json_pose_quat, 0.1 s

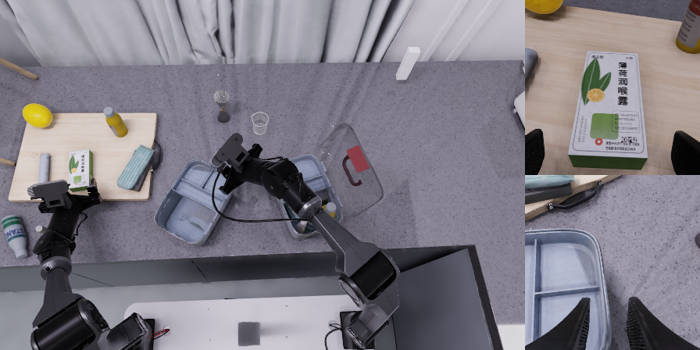R 386 47 141, 42 56 -71, 80 -60 1, 25. L 372 446 62, 84 13 -52, 16 -99 1, 84. Camera -1 0 1013, 38 -5 -92, -4 -100 4
{"right": {"position": [0.386, 0.047, 0.141], "rotation": [0.168, -0.826, -0.417, -0.340], "gripper": 0.025}, "left": {"position": [0.372, 0.446, 0.062], "rotation": [0.032, -0.869, -0.072, -0.489], "gripper": 0.084}}

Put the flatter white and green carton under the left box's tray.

{"right": {"position": [0.390, 0.053, 0.106], "rotation": [0.150, -0.844, -0.423, -0.295], "gripper": 0.024}, "left": {"position": [0.392, 0.448, 0.037], "rotation": [0.030, -0.870, -0.058, -0.489], "gripper": 0.085}}
